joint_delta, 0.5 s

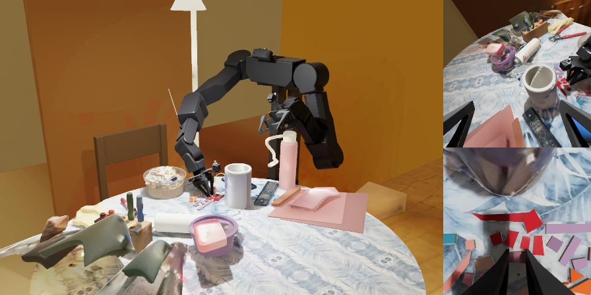R joints -66 -1 90 -30 -41 58 19, 517 70 13, -7 49 -87, 99 15 0, 19. L joints 5 -19 4 143 11 -6 -80, 356 243 284, 92 0 -39, -13 -94 -31, 99. Camera 1701 1209 811, -70 -63 -34, -67 74 0

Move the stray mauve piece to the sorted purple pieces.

R497514493468478493531493
